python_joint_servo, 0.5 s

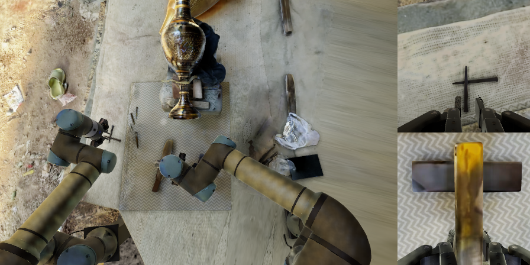R joints 139 -66 96 -119 -91 -20, 301 69 106, -1 -2 -100, -94 34 1, 38. L joints 68 -79 118 -130 -90 91, 498 413 85, 1 0 -100, 92 -39 1, 22. Camera 268 -10 1104, 19 -2 -98, -10 -99 0
right.servo_j([2.426, -1.148, 1.671, -2.083, -1.582, -0.357])
right.gripper.move(0.038)
left.servo_j([1.178, -1.376, 2.061, -2.260, -1.569, 1.586])
left.gripper.move(0.022)

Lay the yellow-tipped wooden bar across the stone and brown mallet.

right.servo_j([2.430, -1.108, 1.701, -2.152, -1.582, -0.354])
right.gripper.move(0.000)
left.servo_j([1.152, -1.279, 2.136, -2.440, -1.550, 1.552])
